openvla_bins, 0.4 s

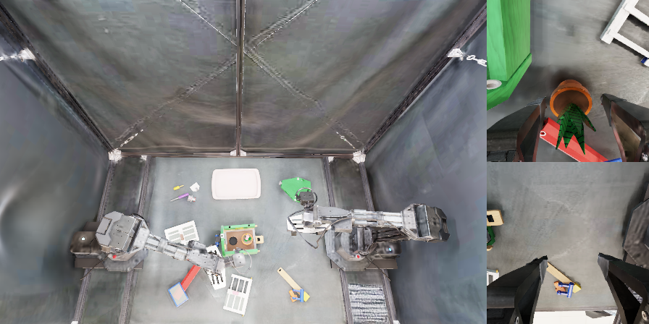R 224 262 1075, -3 44 90, 100 0 3, 54. L -111 431 1135, -2 44 90, 28 86 -42, 61. Camera 1243, 3 -44 -90

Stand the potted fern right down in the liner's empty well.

128 128 128 128 128 128 225 128 128 128 128 128 128 253
